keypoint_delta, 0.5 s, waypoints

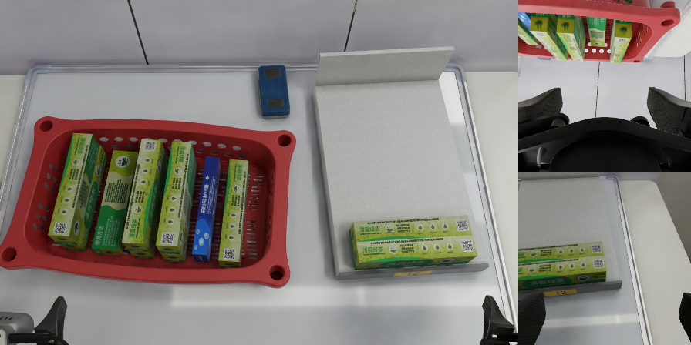R 329 627 116, 8 58 81, 100 -1 -9, 97. L -291 632 122, 6 53 84, -100 5 4, 92. Camera 868, 0 90 43, 100 0 0

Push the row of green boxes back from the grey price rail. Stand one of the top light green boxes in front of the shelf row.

R493529544493533460466541477 L524512580538528485505521472
